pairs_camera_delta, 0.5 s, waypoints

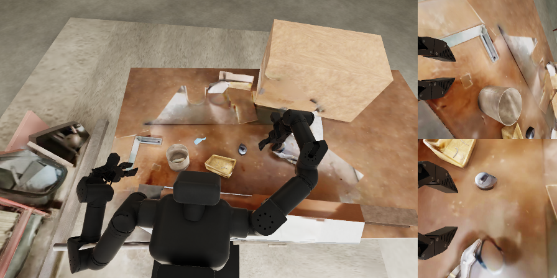R 349 61 1327, -18 50 85, 98 4 19, 73. L -423 161 1225, 33 -6 94, 78 58 -24, 35. Camera 1297, 2 -51 -86

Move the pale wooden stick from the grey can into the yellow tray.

R: position x=+0 y=+0 z=+0 rotation rx=+0.0 ry=+0.0 rz=+0.0 grip=+1 | L: position x=+132 y=-56 z=+25 rotation rx=-16.5 ry=-6.4 rz=+29.2 grip=-1
